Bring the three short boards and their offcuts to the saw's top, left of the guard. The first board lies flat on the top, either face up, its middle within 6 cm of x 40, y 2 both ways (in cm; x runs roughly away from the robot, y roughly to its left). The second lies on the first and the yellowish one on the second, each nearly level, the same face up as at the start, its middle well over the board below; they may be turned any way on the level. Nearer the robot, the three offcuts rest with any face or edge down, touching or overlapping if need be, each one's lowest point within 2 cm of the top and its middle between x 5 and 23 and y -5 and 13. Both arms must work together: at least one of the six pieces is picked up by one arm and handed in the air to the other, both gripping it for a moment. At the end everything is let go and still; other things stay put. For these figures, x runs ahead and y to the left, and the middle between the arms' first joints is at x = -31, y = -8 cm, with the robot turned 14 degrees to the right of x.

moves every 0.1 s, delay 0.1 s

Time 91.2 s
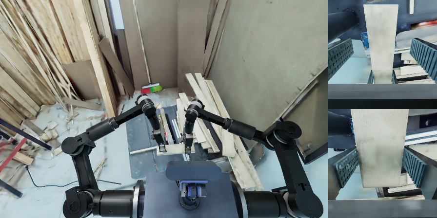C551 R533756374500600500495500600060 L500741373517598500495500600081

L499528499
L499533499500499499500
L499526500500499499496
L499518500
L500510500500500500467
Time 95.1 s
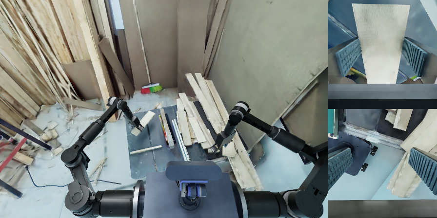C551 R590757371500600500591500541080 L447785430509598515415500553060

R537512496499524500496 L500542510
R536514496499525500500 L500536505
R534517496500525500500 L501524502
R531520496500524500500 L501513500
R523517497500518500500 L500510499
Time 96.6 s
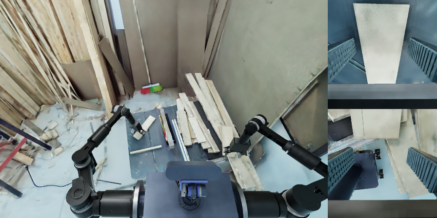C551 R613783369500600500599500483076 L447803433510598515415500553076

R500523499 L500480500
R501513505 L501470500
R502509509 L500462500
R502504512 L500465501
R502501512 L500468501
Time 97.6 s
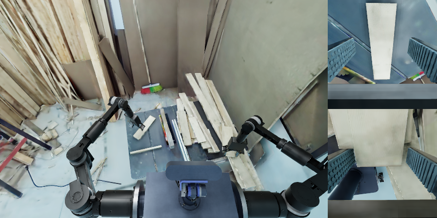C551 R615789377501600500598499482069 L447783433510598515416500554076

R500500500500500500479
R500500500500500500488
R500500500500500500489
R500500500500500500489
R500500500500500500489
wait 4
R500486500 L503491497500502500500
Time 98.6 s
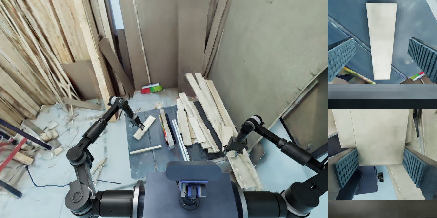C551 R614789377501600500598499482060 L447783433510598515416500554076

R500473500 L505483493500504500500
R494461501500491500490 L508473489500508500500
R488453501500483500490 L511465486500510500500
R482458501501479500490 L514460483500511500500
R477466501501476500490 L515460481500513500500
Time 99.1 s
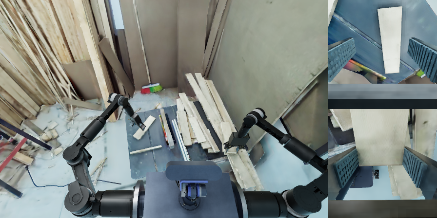C551 R610770377501600500600499504060 L453769426512599513425500566076

R473472501500475500490 L518462479500513500500
R470477501500475501490 L519464478500513500500
R467481501500475500490 L521466475500514500500
R465485500500475500490 L523469472500513500500
R462490500500474500490 L525474470500514500505
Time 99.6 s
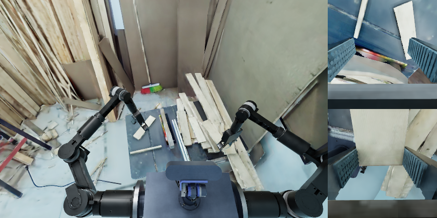C551 R595759377501600500589500547060 L463752415514599509442501581076

R461492500500475500490 L525476469500514500505
R458496499500475500490 L526481467500513500505
R458498500500474500490 L529485465500514500500
R458499500500474500490 L529489464500514500500
R457500499500475500490 L529492464500513499500
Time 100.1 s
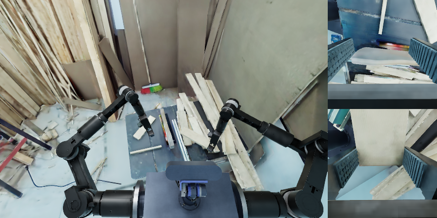C551 R572756376501600500551500586060 L480741396517599505467501594079

R456500500500475500490 L530495463500513499500
R456500500500475500490 L530498463500513500500
R456500499500475500490 L528500465500512500505
R457500499500476500490 L526500467500511500505
R467500499500482500490 L519500477501508500505
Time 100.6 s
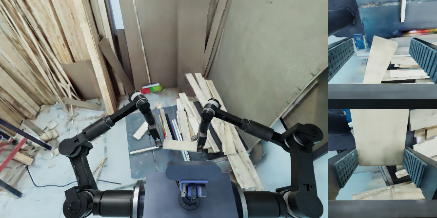C551 R550756375501600500506500600060 L495739377518598501489501599080

R476500499500487500490 L514500484501505500500
R488500500500494500490 L507500492
R497500500 L502500498
hold
hold
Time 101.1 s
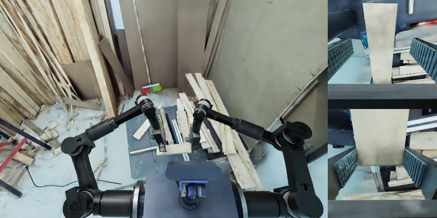C551 R543756375501600500495500600060 L499739373518598500494501600081

hold
L500510500
L499520499
L498528498
L498533499
L499527499499499500496
L500518499
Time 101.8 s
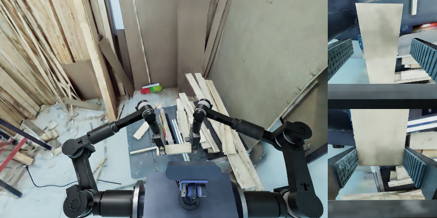C551 R543756375501600500495500600060 L499752372518598501494501600081

L500508500500500500467
L500503500500500500468
L500501500500500500479
L500500500500500500489
L500500500500500500489
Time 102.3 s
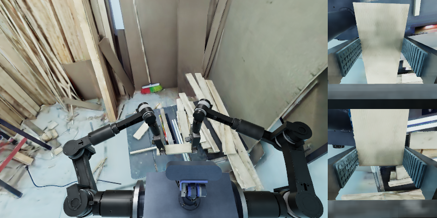C551 R544756375501600500495500600060 L499755372518598500494501600059

L500500500500500500489
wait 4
R500500500500500500522
R500500500500500500522
R500500500500500500519
R500500500500500500506
hold
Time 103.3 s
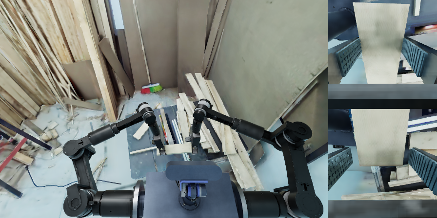C551 R543756375501600500495500600080 L499755372518598500494501600060

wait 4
R509490500 L489500510500494500490
R518481500 L478500519500488500490
R531483502500510500500 L466500530501481501490
R540488505500520500500 L457500537501476501490
R538497506500524500492 L453500540500474500490
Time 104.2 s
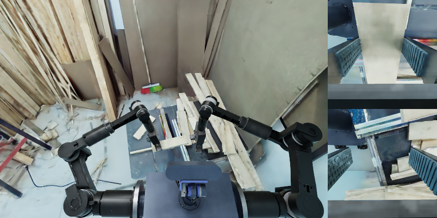C551 R554749376500600500510500600080 L486754384517598506467500594060

R533505505500525500492 L453500541500474500490
R530508504500524500489 L453501541500474500490
R529508505500524500500 L454501540500474500490
R529508505500525500494 L457509543501477500490
R529509504500525500495 L460517545501479500490
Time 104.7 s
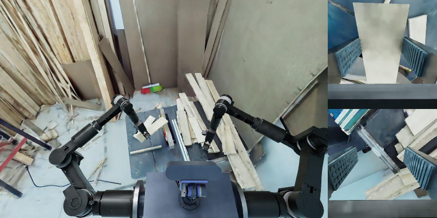C551 R569752379500600500551500586067 L463755403513598513430500571060

R529509504500524500493 L468528544500484500490
R529508505500524500500 L477536543500489500490
R530508505500525500493 L486543539500494500490
R529508504500525500495 L493547535
R529510504500525501492 L497549526
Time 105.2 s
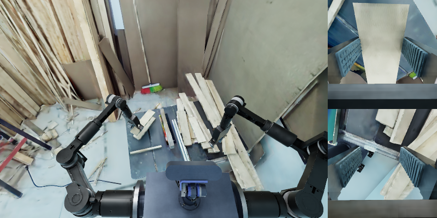C551 R586757382501600500587500549054 L448776427510598516416500554060

R529511504500525501500 L499548519
R528513504499525500493 L500540511
R527515504499524500500 L500534504
R524517503500524500493 L500523501
R523519503500524500500 L500514500
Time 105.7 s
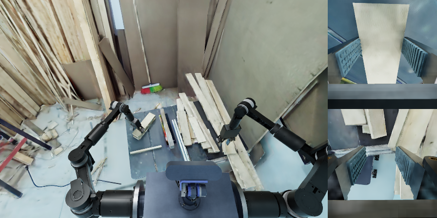C551 R600764385500600500600500503043 L447796432510598515416500554060

R516516501500517500495 L500509500
R511512500500512500500 L500509500
R505506501500506500500 L500505500
R501502500
hold
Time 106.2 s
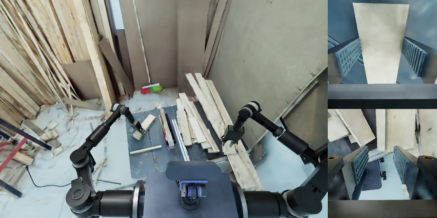C551 R605769386500600500599500483038 L447799433510598515416500554060

hold
R500514501 L500500500500499500519
R500528502 L500500500500499500519
R500534501499499499500 L500500500500500500516
R500536501 L500500500500500500506
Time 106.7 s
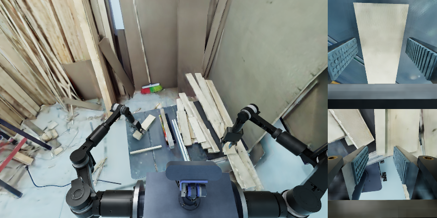C551 R606777386500600500599500483038 L447799433509598515415500553074

R500528500500500500495 L501490500
R500519499500500500495 L500480500
R500509499500500500472 L500469501
R501503499500500500476 L499462501
R500500500500500500486 L499465500
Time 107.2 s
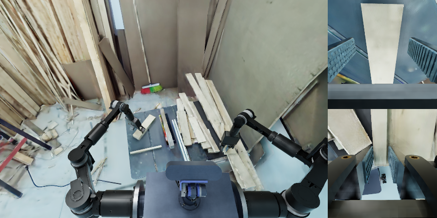C551 R605787386500600500599499484017 L447787433509598515416500554076

R500500500500500500492 L500469500
R500500500500500500492 L500483500
R500500500500500500492 L500496500
hold
hold
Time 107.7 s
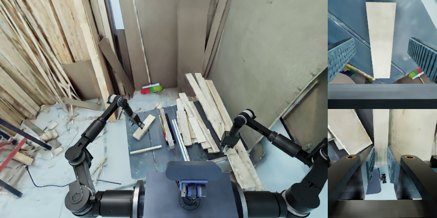C551 R605787386500600500599500484017 L447778433509598516415499553076

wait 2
R500487500 L503492497499502500500
R500473500 L507484493499505500500
R495461500500492500490 L512474488500508500500
R490454499500483500490 L515466484500510500500
R484459499500478500490 L517463481500512500494
R480467498500476500490 L520462479500513500494
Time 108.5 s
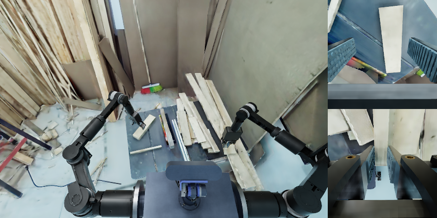C551 R602769386501600499600499506017 L454765426512599513425500566076

R475473497500475500490 L522464477500513500491
R474477497500475500490 L523467475500513500500
R471481497500475501490 L526470472500514500495
R469485497500475501490 L527473471500514499500
R467489495501475500490 L528477470500514499493
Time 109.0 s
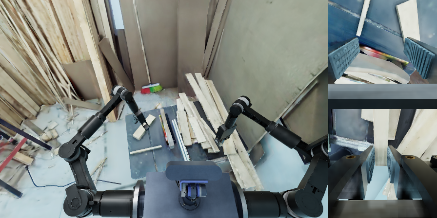C551 R587757383500600499586500552017 L468748412515598509444501583064

R465491495501475500490 L529480469500514500495
R464494495500475500490 L531484467500513500493
R462497494500475500490 L532488466500513500500
R462499494500475500490 L532492465500514500494
R460500494500474500490 L532495465500513500500
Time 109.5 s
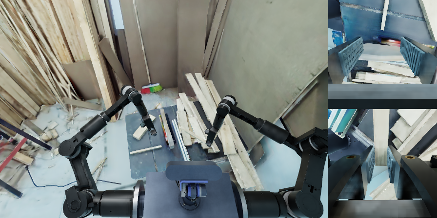C551 R569754380500600500552500586017 L485740395517598505467501595056

R460500494500475500490 L532497465500513500494
R461500494500475500490 L533499465500513500500
R460500493500475500490 L531500467500511500495
R460500494500476500490 L529500468500511500500
R470500495500482500490 L521500477500508500500
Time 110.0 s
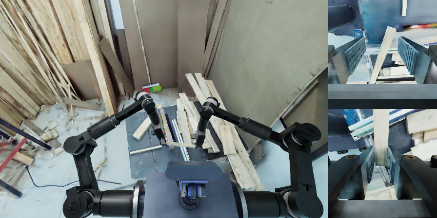C551 R548754376500600500506500600017 L502739377518598501489501599048

R478500496500488500490 L515500484500506500500
R489500498500494500490 L508500492500503500500
R498500500 L502500498
hold
hold
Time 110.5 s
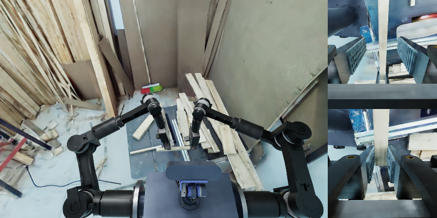C551 R542754375500600500495500600017 L506739373518598500495501600048

L500509500
L499519501
L499527501501501500495
L499531501501501500495
L499524501500500500494
L500516500
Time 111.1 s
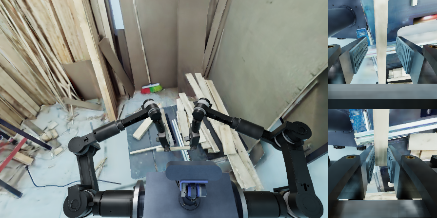C551 R542754375500600500495500600017 L506751374518598501496500600043

L500508500500500500465
L500502500500500500466
L500500500500500500478
L500500500500500500491
L500500500500500500491
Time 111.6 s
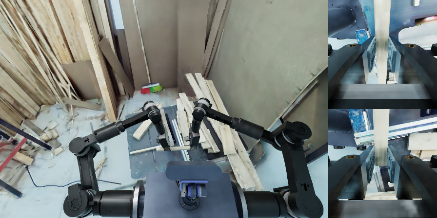C551 R542754375500600500496500600017 L506753374518598501495500600017

L500500500500500500491
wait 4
R500500500500500500522
R499500500500500500522
R500500500500500500519
R500500500500500500505
hold
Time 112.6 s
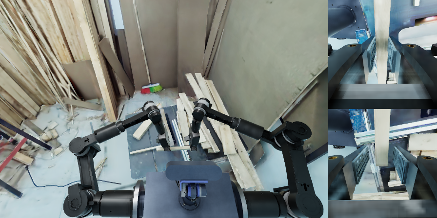C551 R542754375500600500495501600037 L506753374518598501495500600017

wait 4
R510489500 L486500501500499500490
R519479500500501500500 L473500502500498500490
R534484500500511500505 L457500505500495500490
R547492500500520500505 L444500506500494500490
R547503499500524500509 L439501506500494500490
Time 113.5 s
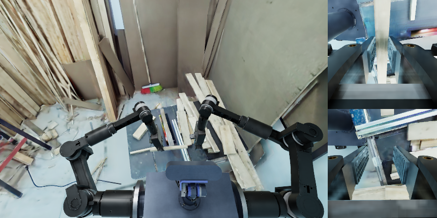C551 R555748375500600500510500600040 L489753375518598502490500599017

R544510500500526500507 L438501507500493500490
R542512499500526500509 L441509508500493500490
R540512498500526500506 L442518510500493500490
R539512499500526500509 L456534511500495500490
R540513499500526500507 L470548512500496499490
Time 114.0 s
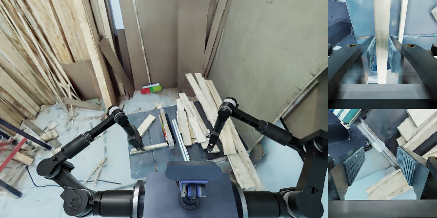C551 R577754375500600500557500582051 L459762378517598504480499598017

R540513498500526500509 L485555510
R540512498500526500506 L496558508
R540513498500525500509 L500552507
R541513498500526500507 L501548504
R540516498500527500510 L501540502
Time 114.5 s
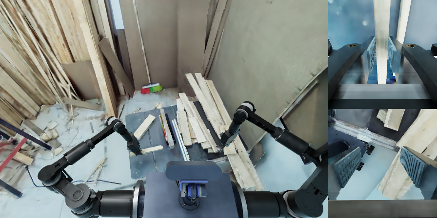C551 R598760375500600500589500545062 L456790383518598505477500597017

R539518498500526500507 L501531500
R536521497499525500509 L500520500
R534523498500525500506 L500512500
R525519498500518500507 L500509500
R516515499500513500505 L501509499
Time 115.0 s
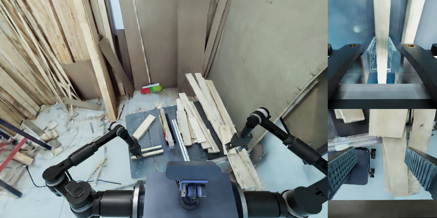C551 R616771375500600500600500501072 L456800383518598504477500597017

R508508499500507500500 L500505499
R502502499
hold
hold
R500513500 L501500500500500500519
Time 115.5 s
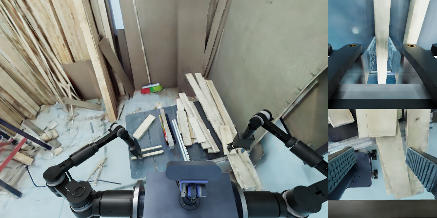C551 R618773374500600500600500495074 L456802383518598504478500597017

R500526500 L500500500500500500519
R501535500499499500500 L500500500500500500517
R501539500 L500500500500500500506
R500531499 L500490501
R499522499 L500480500
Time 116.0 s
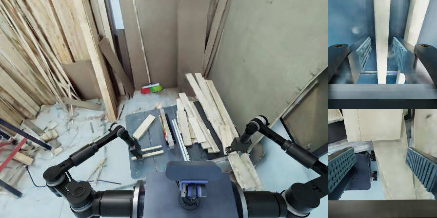C551 R618789375500600499600500496074 L456801382518598504478500598034

R500513505 L500470500
R501508510 L500463500
R501503512 L500464501
R500501512 L500469501
R500500512 L500482501
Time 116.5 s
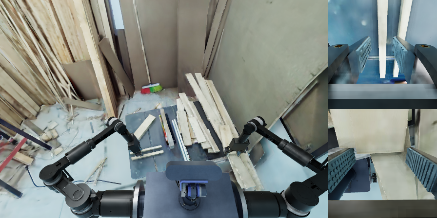C551 R619794379501600499600499496074 L456784383518598504478500598034

R500500512 L500496500
R500498507500500500496
R500495501
R500497500500500500475
R500499500500500500478
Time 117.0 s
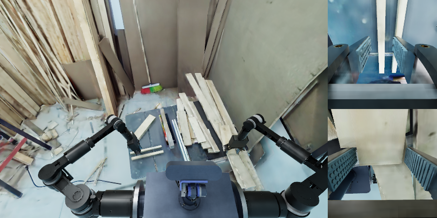C551 R619793383501600499600499496061 L456782383518598505478499598034

R500500500500500500488
R500500500500500500489
R500500500500500500489
R500500500500500500489
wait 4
R500486500 L502493500
R500471500 L504487499
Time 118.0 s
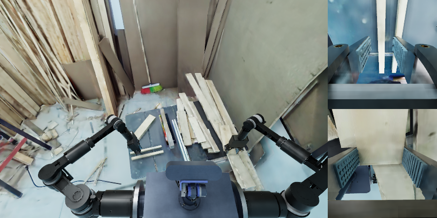C551 R618790382500600499600500496060 L456782383518598504478500597034

R493457500500491501490 L506479498500502501508
R486449500500482500490 L508473498500503501508
R479452500501478500490 L512469498500502500512
R473459499501475500490 L514466497500502500509
R468467498500474500490 L515466496500503500512
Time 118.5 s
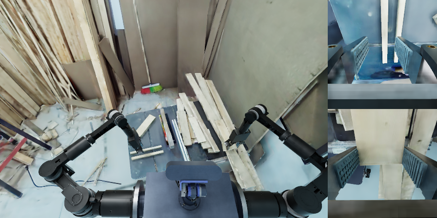C551 R611767382500600499596500528060 L461767381517598503481500598044

R465472498500474500490 L517466495500503500509
R460478498501474500490 L520468495500503500512
R457483498501474500490 L522470494500503500509
R454489497500474500490 L525472493500503500513
R452494497500474500490 L528474493500504500510
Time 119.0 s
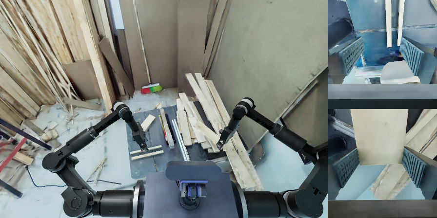C551 R589756380500600500570500571060 L472750379518598502486500599058

R449497497500474500490 L530478492500504500513
R448499496500474500490 L532481491500503500510
R447500496500473500490 L534485490500503500513
R447500496500473500490 L535488490500503500510
R448500495500474500490 L531493491500503500511
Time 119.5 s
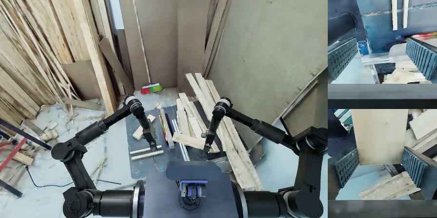C551 R562755377500600500526500597060 L489741375518598501492501600075

R449500495500475500490 L528497492500503500507
R460500497500481500490 L521499495500502501507
R470500497500487500490 L514499496500501500505
R484500498500493500490 L507499498
R496500499 L502500499
